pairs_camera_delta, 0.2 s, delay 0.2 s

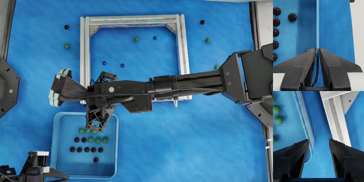R -103 40 697, -18 16 97, 24 -95 20, 28. L -207 248 686, 71 16 69, -2 98 -21, 3. Camera 791, 3 -21 -98

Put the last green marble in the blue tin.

R: position x=+29 y=-62 z=+14 rotation rx=-0.5 ry=-0.5 rz=+3.7 grip=+1 | L: position x=+0 y=+0 z=+0 rotation rx=+0.1 ry=+0.0 rz=+0.1 grip=-3
